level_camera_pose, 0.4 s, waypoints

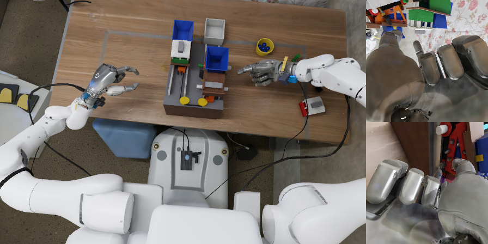R 225 835 368, -93 29 -24, -21 -93 -31, 26, tips -61 -143 236, -58 -178 236, -29 -143 139, -8 -144 134, 11 -149 126. L -176 807 333, 83 51 22, 5 -46 88, 27, tips -64 148 220, -63 184 221, -33 153 124, -12 156 120, 8 161 112. Camera 1037, 0 98 20, 100 0 0
R556709342407529476479407469026t500500500i500500500m500500500r500500500l500500500 L456702333583551522505454588027t500500500i500500500m500500500r500500500l500500500

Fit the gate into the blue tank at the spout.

R556709342407529476479407469028 L439710330578551536475473593030
